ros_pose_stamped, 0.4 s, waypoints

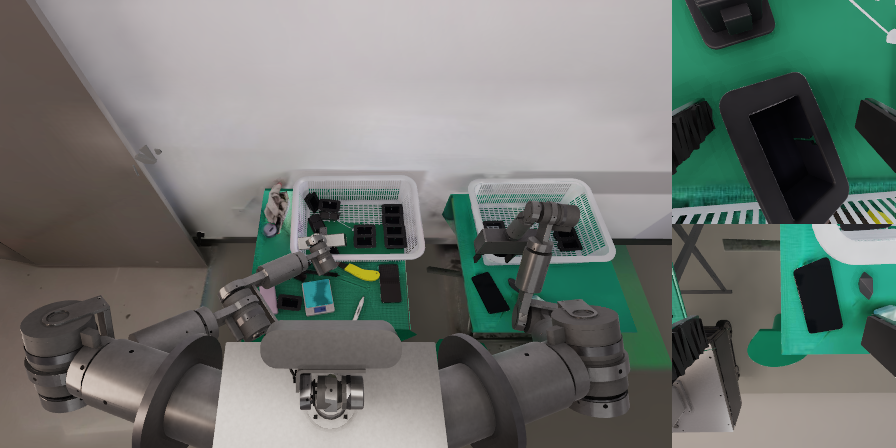R 415 -523 254, -1 0 -100, 0 -100 0, 96. L 573 16 39, 41 -13 -90, 4 -99 16, 89. Camera -107 -2 1440, 48 -1 -88, 0 -100 1
right_pose: {position: {x: 0.4151, y: -0.5233, z: 0.2541}, orientation: {x: -1.000, y: -0.001, z: 0.007, w: 0.001}}
right_gripper: {position: 0.0958}
left_pose: {position: {x: 0.5728, y: 0.0162, z: 0.0389}, orientation: {x: 0.975, y: 0.034, z: 0.208, w: 0.074}}
left_gripper: {position: 0.0892}

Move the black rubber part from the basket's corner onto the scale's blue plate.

left_pose: {position: {x: 0.5743, y: 0.0177, z: 0.0284}, orientation: {x: 0.974, y: 0.033, z: 0.210, w: 0.073}}
left_gripper: {position: 0.0878}
